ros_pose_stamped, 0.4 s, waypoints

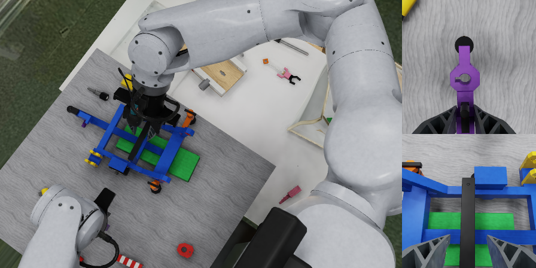R 365 -104 227, -7 50 -86, 99 15 0, 30. L 326 101 196, 0 0 -100, 5 -100 0, 14. Camera 124 22 1240, 13 -19 -97, -83 -56 0
right_pose: {position: {x: 0.3654, y: -0.1041, z: 0.2265}, orientation: {x: -0.629, y: -0.732, z: -0.172, w: 0.198}}
right_gripper: {position: 0.0296}
left_pose: {position: {x: 0.3259, y: 0.1014, z: 0.1959}, orientation: {x: -1.000, y: -0.023, z: -0.001, w: 0.002}}
left_gripper: {position: 0.0137}

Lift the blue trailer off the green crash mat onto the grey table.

right_pose: {position: {x: 0.3634, y: -0.0972, z: 0.2161}, orientation: {x: -0.626, y: -0.733, z: -0.171, w: 0.201}}
right_gripper: {position: 0.0299}
left_pose: {position: {x: 0.3260, y: 0.1014, z: 0.1961}, orientation: {x: -1.000, y: -0.023, z: 0.000, w: 0.002}}
left_gripper: {position: 0.0000}
